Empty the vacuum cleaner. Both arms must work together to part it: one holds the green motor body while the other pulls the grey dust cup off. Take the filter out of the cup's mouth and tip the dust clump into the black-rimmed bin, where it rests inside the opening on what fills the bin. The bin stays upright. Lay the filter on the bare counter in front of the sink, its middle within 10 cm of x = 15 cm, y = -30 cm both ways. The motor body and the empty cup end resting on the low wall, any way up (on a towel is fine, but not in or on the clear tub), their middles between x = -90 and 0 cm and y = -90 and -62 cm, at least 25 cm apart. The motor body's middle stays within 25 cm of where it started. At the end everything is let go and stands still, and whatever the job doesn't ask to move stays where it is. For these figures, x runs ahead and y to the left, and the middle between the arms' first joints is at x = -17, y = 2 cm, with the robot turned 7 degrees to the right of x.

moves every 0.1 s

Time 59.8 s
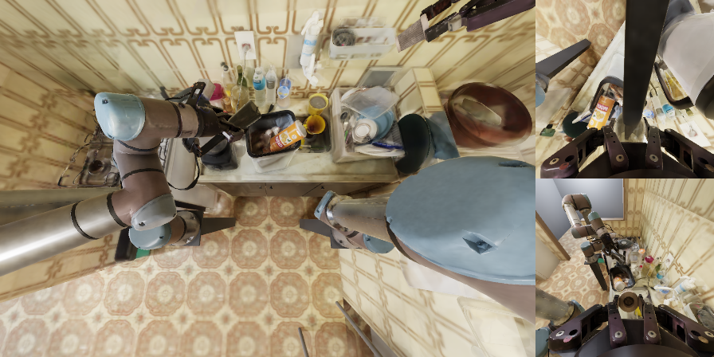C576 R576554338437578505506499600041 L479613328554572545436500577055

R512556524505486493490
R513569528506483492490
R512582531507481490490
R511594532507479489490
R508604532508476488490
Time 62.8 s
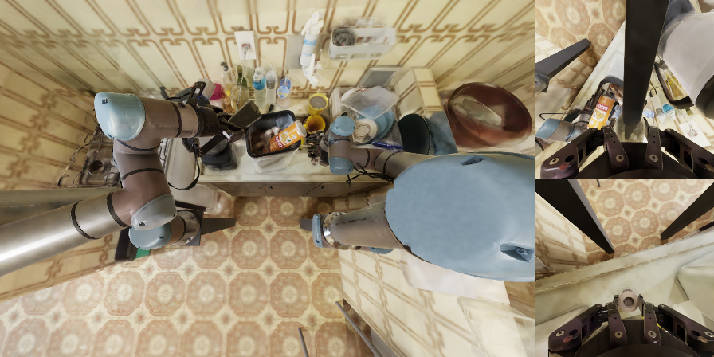C576 R566694326500600500404500528041 L479613328554572545436500577055

R500502499
hold
hold
hold
hold
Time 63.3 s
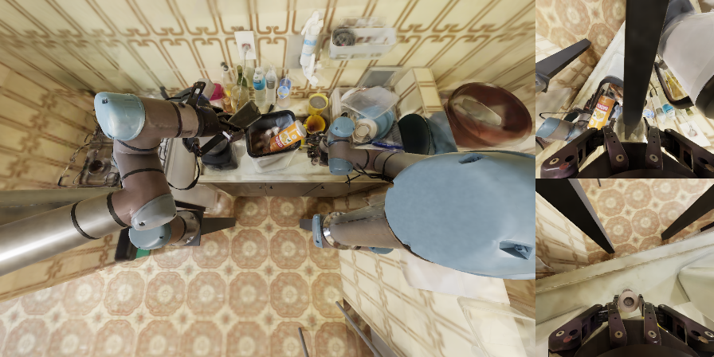C576 R566694326500600500404500527041 L479613328554572545436500577055

hold
R500505500 L499500499495500506490
R500511500 L498501498489500512490
R500512500 L498501498484500518490
R500511500 L497501497481500522490
R500509500 L496501496479500524490
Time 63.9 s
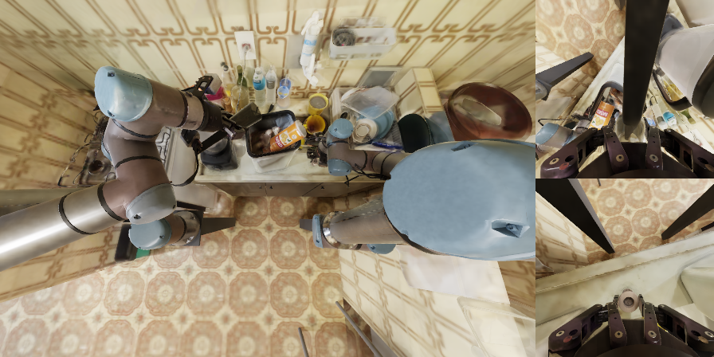C576 R566697326500600500404500527041 L478613327543583536436500577055

R500507500 L495501496478500525490
R500505500500500500540 L495501496478500525490
R500504500500500500540 L495500496478500525490
R500503500500500500540 L495500496478499525490
R500502500500500500540 L495500495478499525490
